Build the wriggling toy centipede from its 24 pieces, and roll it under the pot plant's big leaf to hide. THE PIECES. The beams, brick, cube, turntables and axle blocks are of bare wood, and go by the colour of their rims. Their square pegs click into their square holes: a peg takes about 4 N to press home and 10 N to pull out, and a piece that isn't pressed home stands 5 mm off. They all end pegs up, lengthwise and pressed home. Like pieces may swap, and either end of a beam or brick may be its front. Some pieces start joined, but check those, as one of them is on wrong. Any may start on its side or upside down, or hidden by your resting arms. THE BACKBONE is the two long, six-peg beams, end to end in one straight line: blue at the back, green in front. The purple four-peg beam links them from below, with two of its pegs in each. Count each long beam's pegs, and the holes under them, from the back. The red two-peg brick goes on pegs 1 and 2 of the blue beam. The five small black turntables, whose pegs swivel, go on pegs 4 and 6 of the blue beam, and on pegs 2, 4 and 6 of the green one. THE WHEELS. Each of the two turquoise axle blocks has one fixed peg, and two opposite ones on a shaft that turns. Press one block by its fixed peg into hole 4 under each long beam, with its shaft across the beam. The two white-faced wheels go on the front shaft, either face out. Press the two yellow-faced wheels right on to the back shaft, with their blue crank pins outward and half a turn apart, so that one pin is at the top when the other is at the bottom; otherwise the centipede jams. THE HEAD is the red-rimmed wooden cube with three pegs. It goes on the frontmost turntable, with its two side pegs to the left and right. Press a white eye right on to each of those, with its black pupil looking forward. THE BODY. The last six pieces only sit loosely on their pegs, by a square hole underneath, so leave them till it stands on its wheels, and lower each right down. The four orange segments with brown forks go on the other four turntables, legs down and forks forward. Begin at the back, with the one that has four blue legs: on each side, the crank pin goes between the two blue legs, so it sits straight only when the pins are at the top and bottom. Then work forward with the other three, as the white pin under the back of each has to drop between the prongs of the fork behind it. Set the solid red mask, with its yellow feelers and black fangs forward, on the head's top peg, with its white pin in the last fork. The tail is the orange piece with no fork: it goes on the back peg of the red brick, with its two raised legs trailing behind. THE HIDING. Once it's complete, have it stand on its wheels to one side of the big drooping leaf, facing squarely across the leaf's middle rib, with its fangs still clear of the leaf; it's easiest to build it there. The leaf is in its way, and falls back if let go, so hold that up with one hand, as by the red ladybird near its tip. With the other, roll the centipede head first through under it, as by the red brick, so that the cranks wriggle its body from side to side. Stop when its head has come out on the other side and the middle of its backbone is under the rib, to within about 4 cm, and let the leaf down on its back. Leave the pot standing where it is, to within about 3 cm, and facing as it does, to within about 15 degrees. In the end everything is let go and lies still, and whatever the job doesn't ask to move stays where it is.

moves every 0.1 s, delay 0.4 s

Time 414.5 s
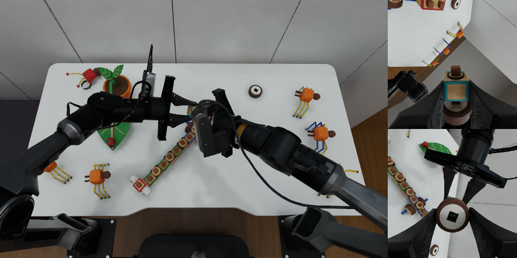C567 R505637314443559557485424564051 L503643320591539513519432570031

L502499498
L502498498
L502498497
L502498498
L502498498
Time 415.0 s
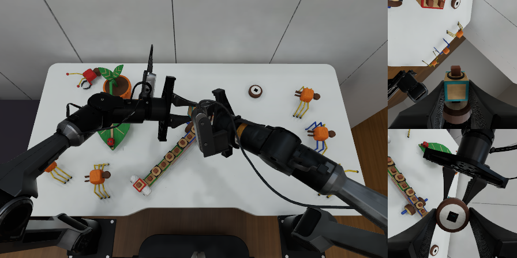C567 R505637314443559557485424564051 L503643319591539513519432571031

L501499498
L501498498
L502498498
L502499498
L502499498
L501498498
L501498498
L502499498
L502499498
L502498498
L502498498
L502498498
L501499498
L501499498
L502498498
L501498498
L501499498
L501499498
L501499498
L501498498
L501498498
L501499498
L501498498
L501497498
L501497497
L501496497
L501497497
L501497497
R501506501499500498490 L505490491501503498490
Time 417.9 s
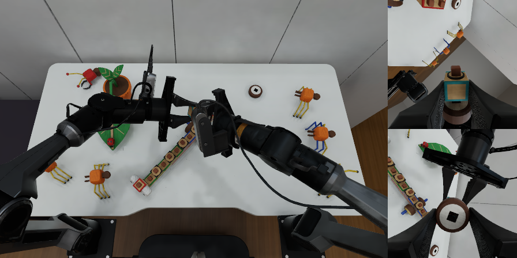C567 R505637314443559557485424564051 L503643319591540513519432571031

R502511502498501497490 L508484485501505496490
R503515502498501496490 L511480480501507495490
R504517503497501495490 L511478478500508494490
R504521503497501494490 L512475475500509493490
R505524504496501493490 L514472472501510492490
R505523503496502493490 L513472472501510492490
